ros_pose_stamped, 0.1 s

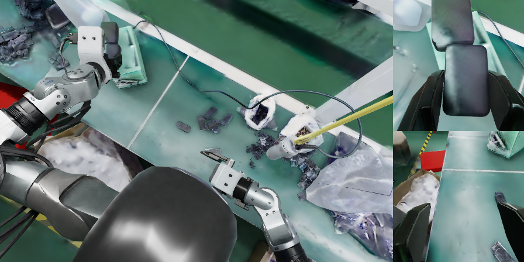R 154 36 101, -7 94 -34, 100 7 0, 62. L 262 359 137, 65 32 -68, 47 -88 3, 39. Camera 110 13 728, 18 11 -98, 54 -84 0
right_pose: {position: {x: 0.1542, y: 0.0355, z: 0.1011}, orientation: {x: -0.557, y: -0.598, z: -0.393, w: 0.421}}
right_gripper: {position: 0.0616}
left_pose: {position: {x: 0.2621, y: 0.3591, z: 0.1369}, orientation: {x: -0.888, y: -0.228, z: -0.390, w: 0.082}}
left_gripper: {position: 0.0388}

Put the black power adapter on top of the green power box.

right_pose: {position: {x: 0.1542, y: 0.0355, z: 0.1010}, orientation: {x: -0.557, y: -0.598, z: -0.393, w: 0.422}}
right_gripper: {position: 0.0622}
left_pose: {position: {x: 0.2640, y: 0.3549, z: 0.1264}, orientation: {x: -0.892, y: -0.243, z: -0.366, w: 0.104}}
left_gripper: {position: 0.0000}
